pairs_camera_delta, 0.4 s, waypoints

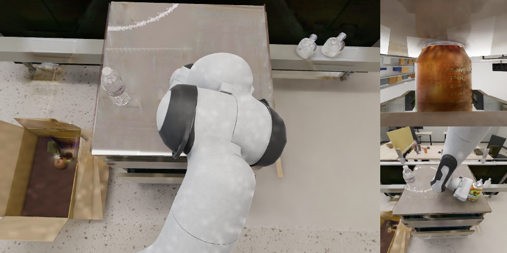R 194 -23 887, 86 49 -16, 51 -81 28, 78. Camera 901, 0 -31 -95

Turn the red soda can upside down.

position x=-41 y=-32 z=-17 rotation rx=+0.1 ry=+0.0 rz=+0.1 grip=+1
